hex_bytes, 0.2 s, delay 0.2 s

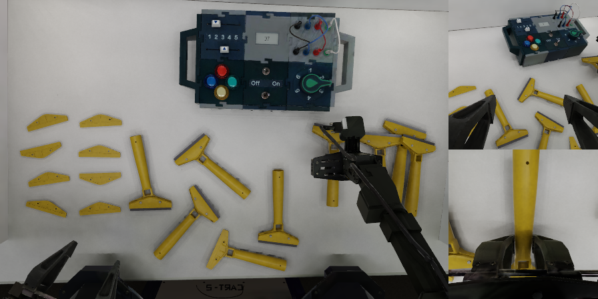R 262 840 -102, -1 100 -1, -100 -1 -1, 23. L -209 516 -214, 36 56 75, 93 -12 -35, 71. Camera 875, -1 100 -8, 100 1 0

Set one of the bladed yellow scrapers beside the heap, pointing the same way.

8087FF844800800800D41800800800800800800002
